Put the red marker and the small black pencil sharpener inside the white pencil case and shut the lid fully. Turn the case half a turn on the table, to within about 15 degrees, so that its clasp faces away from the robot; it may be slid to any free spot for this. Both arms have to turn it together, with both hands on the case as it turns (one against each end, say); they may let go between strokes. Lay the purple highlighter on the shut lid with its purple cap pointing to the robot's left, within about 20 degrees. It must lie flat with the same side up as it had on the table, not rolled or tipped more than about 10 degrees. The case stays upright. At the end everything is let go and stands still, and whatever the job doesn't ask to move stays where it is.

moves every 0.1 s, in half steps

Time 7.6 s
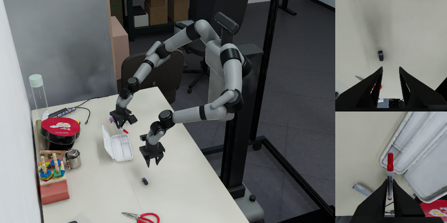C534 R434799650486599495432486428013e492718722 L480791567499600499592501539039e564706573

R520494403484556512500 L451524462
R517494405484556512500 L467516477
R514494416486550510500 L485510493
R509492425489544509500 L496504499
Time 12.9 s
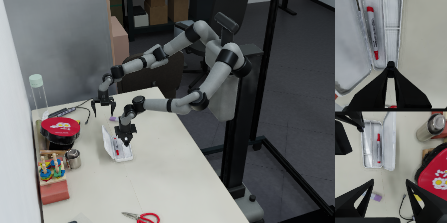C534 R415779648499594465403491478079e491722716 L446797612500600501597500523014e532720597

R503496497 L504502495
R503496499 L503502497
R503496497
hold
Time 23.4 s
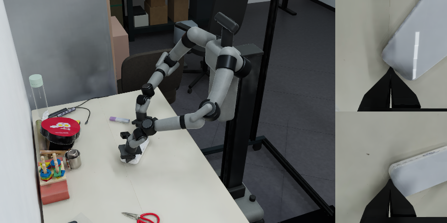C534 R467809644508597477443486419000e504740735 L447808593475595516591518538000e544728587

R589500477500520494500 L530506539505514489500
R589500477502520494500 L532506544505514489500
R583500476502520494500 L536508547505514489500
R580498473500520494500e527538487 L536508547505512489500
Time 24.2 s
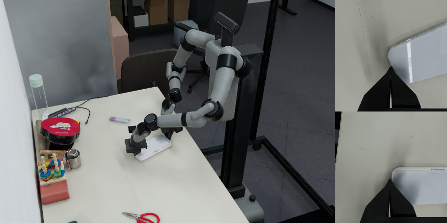C534 R502811636512597479421496439000e512751731 L457808605487597522596507526000e547726585

R547494477503516490500 L543510543503508490500
R543492478502514492500 L541510542502508494500
R531492480502514494500 L537512537501506496500
R522494484501512496500 L535512536503506497500
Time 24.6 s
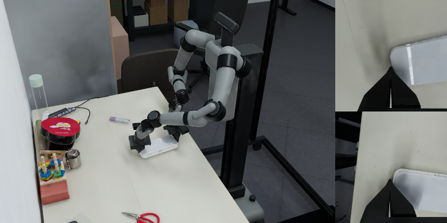C534 R512810632518596480416504446000e514754726 L461808611488597523597506523000e549726583

R512496489501510498500 L533512529504504495500
R505498491502508501500 L531514522502504494500
R506498500501506503500 L511512512
R513496506 L496512505
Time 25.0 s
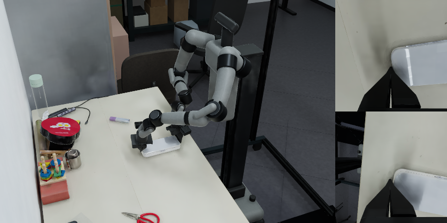C534 R515809631517596480414505449000e514754724 L463809614490597524597505522000e550726583

R521480513 L485490495
R530464518 L478466491
R498458533 L497450470
R468462549 L523444455
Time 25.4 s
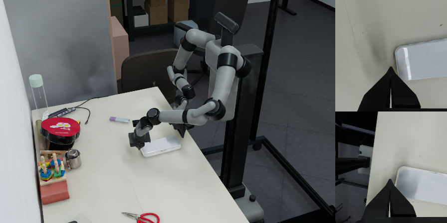C534 R516802635516596478413503450000e513751728 L462803612491596525598503521000e550723582

R431484575501504503500 L568466429499502497500
R416502587 L594486412
R401516582e500462575 L613494420499500496500
R403516564504502499500e491464550 L625500443
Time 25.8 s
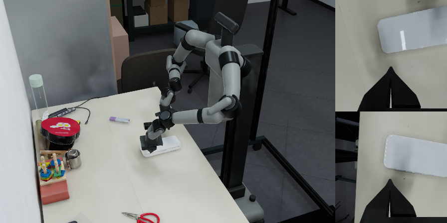C534 R497800648514596477413501451000e512745741 L480798597493597525598502520000e565713573

R389508526 L631506482500502494500
R381506499 L632504506
R394504463501500498500 L622502538501500496500
R403498434498500499500 L612500558
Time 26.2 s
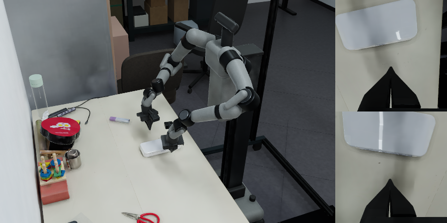C534 R472802647511597479412499453000e507743736 L505799602495596526598500519000e580703570

R426496401496500501500 L588502580499500496500
R439494387 L570502599
R463494375497498501500e471490378 L541500609500502500500
R477494373e480482376 L528502618501502498500
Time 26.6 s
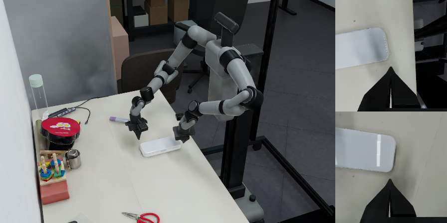C534 R460802626510597478411499454000e501744715 L518800622499597526598496520000e582703571

R489494400497498501500 L513500592
R500494427 L508498569e462516507
R499498468 L502500528e477498506
R498500493 L494498505
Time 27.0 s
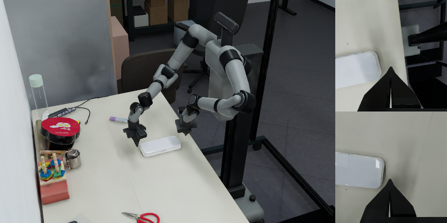C534 R460801614510597476412498453000e500742702 L521800635500596528598495517000e576708572

L492500491
L495502490
L495502490
L495500494
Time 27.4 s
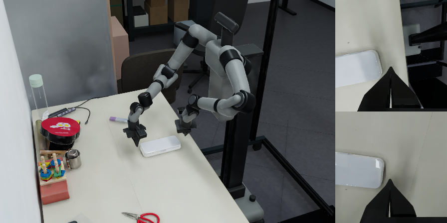C534 R460801614510597476412498453000e500742702 L521800634500596527598495518000e576707572

L497500497
hold
hold
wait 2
R501520503 L494520498
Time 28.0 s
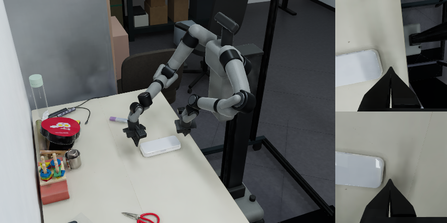C534 R459802614510597476412497453000e501742702 L520800634499596527598496518000e576708572

R503540505 L490540499
R512550508 L480546502
R527548508 L478540510504504499500
R531526508 L472520504504504501500
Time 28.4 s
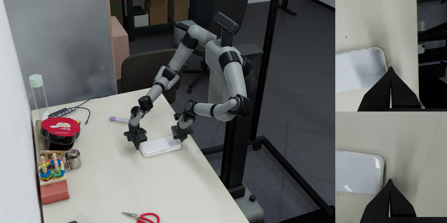C534 R460808616509597476411497454000e502744702 L516808631498597525598497519000e573713573

R534514511 L479506502
R525506508 L486500504
R517506505 L492500506
R517508507501502498500 L496500499502504501500
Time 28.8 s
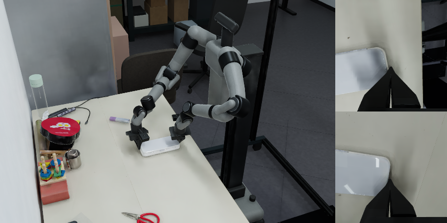C534 R462809618507597476411495454000e503746706 L513809631499596526598496518000e572714573

R516508509 L499498491501508503500
R516510517502502494500 L500500479501514504500
R513510525502504494500 L501500469500516506500
R515508532502506492500 L500500458498520506500
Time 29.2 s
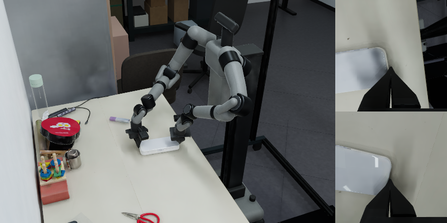C534 R461809621505597476411494456000e503746708 L514809629499596528599498510000e573712572

R518508535500506492500 L498500451496522507500
R523508541501508490500 L496500446495524509500
R530510545501508490500 L493500448496526511500
R536510547501508490500 L489498446496528511500
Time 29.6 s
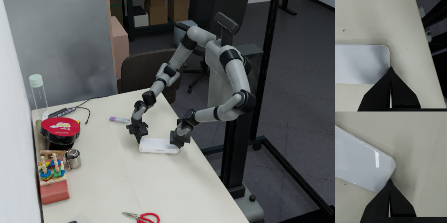C534 R461808630505597476408495462000e504747717 L513809619498596527599505491000e576706571

R539512550501508490500 L484498445496530513500
R545512550502508488500 L477496447495530515500
R550512547502510488500 L473496452495530515500
R554512542503510490500 L466496460498532514500
